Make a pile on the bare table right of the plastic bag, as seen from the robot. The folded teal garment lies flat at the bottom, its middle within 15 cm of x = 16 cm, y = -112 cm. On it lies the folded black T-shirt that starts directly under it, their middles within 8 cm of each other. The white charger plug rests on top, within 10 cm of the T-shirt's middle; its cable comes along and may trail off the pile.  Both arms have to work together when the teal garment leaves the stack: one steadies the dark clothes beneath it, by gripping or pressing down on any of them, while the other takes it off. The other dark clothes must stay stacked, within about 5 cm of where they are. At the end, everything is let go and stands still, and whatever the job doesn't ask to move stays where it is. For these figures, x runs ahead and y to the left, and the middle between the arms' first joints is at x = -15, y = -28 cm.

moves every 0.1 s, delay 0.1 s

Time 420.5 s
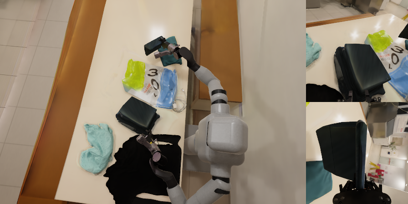C573 R515801470448544573478410538014e608792372 L484818286462562568571473565032e544785170

R518503531499507499490
R518503531499506500490
R517502531499506500490
R518503532498507499490
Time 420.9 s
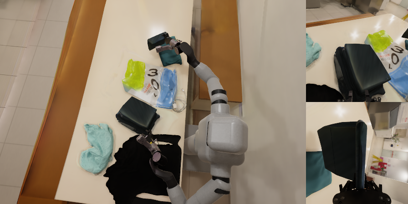C573 R522803482455546577480411542014e606789375 L484818286462562568571473565032e544785170

R517502530499507499490
R516502529499507499490
R517504530498507499490
R516503530499506499490
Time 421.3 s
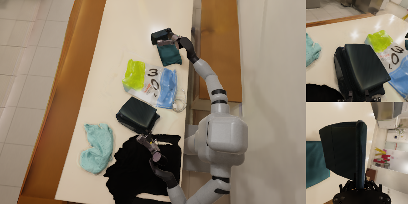C573 R530805495464549580484413546014e602784380 L484818286462562568571473565032e544785170

R516503530499506499490
R518504530498507499490
R516503527498506500490
R511509513499504500490
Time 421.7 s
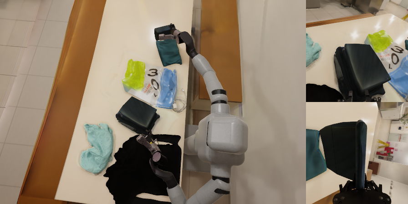C573 R537807507472551582487414549014e597779384 L484818286462562568571473565032e544785170

R509517502500503499490
R508525488
R507529478
R505521481
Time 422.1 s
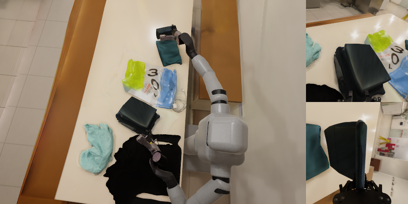C573 R541813506476551582489414550014e597781383 L484818286462562568571473565032e544785170

R506519480
R507520475
R507525473
R507524473
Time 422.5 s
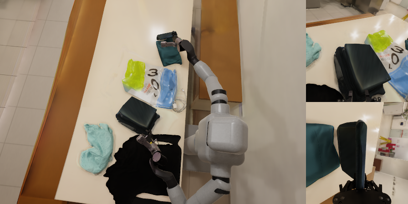C573 R543822497476551582489414550014e604788376 L484818286462562568571473565032e544785170

R507523472
R507522473
R508519471497500500490
R509517468496500499490
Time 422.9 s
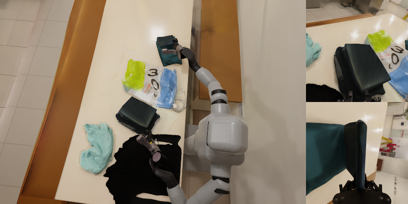C573 R545830486476552582489414550014e610795368 L484818286462562568571473565032e544785170

R508515469497500499490
R508516469497500499490
R508517468497500499490
R508516470497500499490
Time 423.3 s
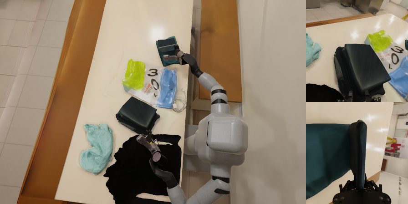C573 R548836473476555580488417554014e616798360 L484818286462562568571473565032e544785170

R506518478
R503519485
R502518488
R502515490
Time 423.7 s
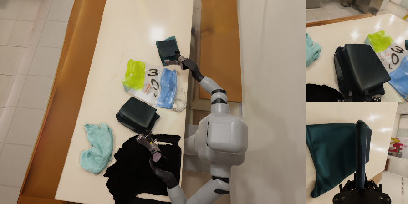C573 R550842466477557579488418555014e619800354 L484818286462562568571473565032e544785170

R502512492
R501509494
R500508497
R500509498
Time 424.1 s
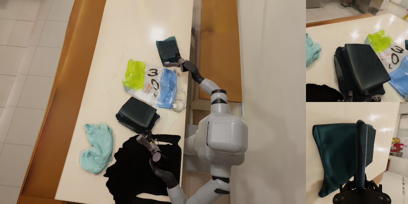C573 R551846463477557579488418555014e620801352 L484818286462562568571473565032e544785170

R500509498
R499509498
R499509499
R499507499
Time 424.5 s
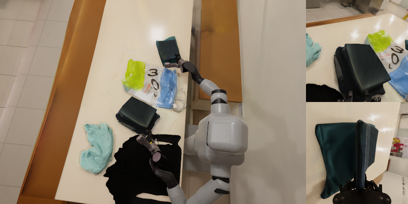C573 R551848463477557579488418555014e619802352 L484818286462562568571473565032e544785170

R499504498
R499503498
R499503498
R499502499
R499502499
R499502499
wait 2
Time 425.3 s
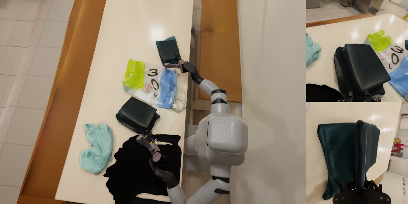C573 R551849463477557579488418556014e619802351 L484818286462562568571473565032e544785170

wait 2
R500500500500500500540
R500500500500500500540
R500500500500500500534
R500500500500500500514
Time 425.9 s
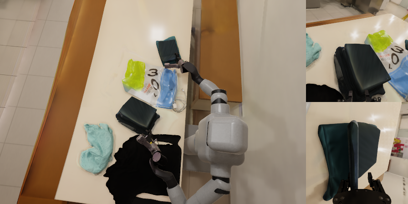C573 R551850463477557579488418556046e619802351 L484818286462562568571473565032e544785170

hold
hold
hold
hold
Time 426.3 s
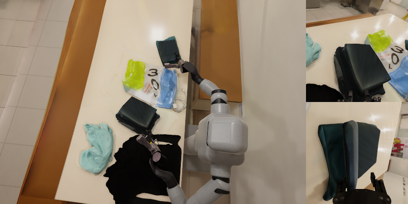C573 R551850463477557579488418556054e619802351 L484818286462562568571473565032e544785170

R504498487
R508496474
R510494469
R509491470
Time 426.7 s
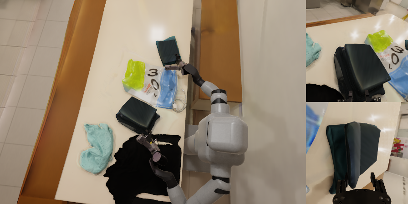C573 R553848456476557579488418556054e623802347 L484818286462562568571473565032e544785170

R507476473
R505463475
R503461476500498502500
R504467474499498504500
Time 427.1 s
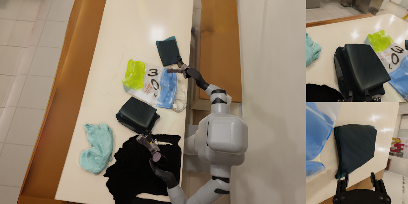C573 R554838445476557578488418556054e631800340 L484818286462562568571473565032e544785170

R508483470496497509500
R508493468495495513500
R513501467494496512500
R512503466493496511500
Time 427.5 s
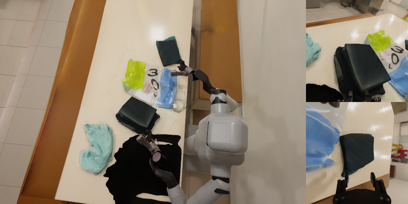C573 R555831432462557572496421561054e638797330 L484818286462562568571473565032e544785170

R510502480495498506500e519485486
R509503481494498505500e521481493
R505505471491495507500
R507506478493497504500
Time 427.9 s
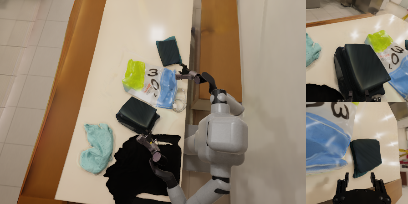C573 R557832420450559564502428569054e646792321 L484818286462562568571473565032e544785170

R508506479493498504500e517481494
R505506470490496507500e521475494
R507507477493497503500
R507507477492498503500
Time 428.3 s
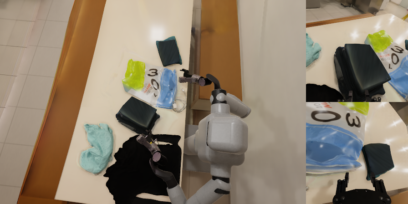C573 R559835410442562554505437577054e652784317 L484818286462562568571473565032e544785170

R504507469489496507500e516476495
R506506477492497505500e518474503
R509509477492496503500
R506509469489495506500
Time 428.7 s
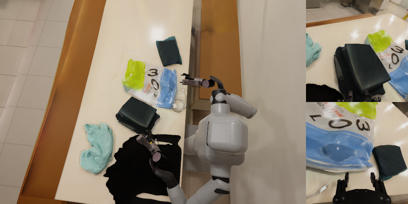C573 R560837399434562543506448585054e657777315 L484818286462562568571473565032e544785170

R507508477492498503500e512479503
R506508477492498503500e514475508
R505509467489494506500
R506508476492496504500
